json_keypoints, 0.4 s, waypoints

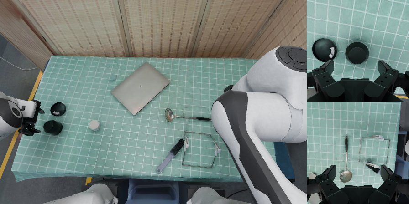R 334 -259 318, 1 0 -100, -100 2 -1, 85. L 334 542 134, 0 0 -100, -100 -6 0, 85. Camera 142 -15 887, 38 3 -93, 3 -100 -2
{"right": {"points": [332.7, -258.8, 438.2, 386.2, -260.2, 318.7, 281.3, -258.0, 317.7]}, "left": {"points": [333.9, 541.8, 254.1, 282.1, 539.1, 133.9, 386.9, 545.6, 134.4]}}

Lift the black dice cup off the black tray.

{"left": {"points": [334.5, 540.9, 276.9, 281.2, 538.4, 157.4, 386.0, 544.8, 156.6]}}
